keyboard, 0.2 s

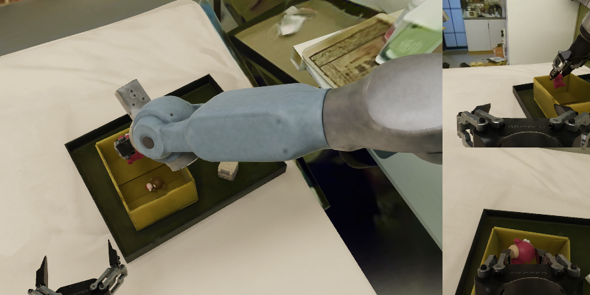R -188 780 515, -37 81 45, 77 -1 64, 39. L -243 735 273, -27 29 92, 96 1 28, 104. Camera 892, 0 84 54, 100 0 0

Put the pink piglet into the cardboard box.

R> a2 f8 w1 x39
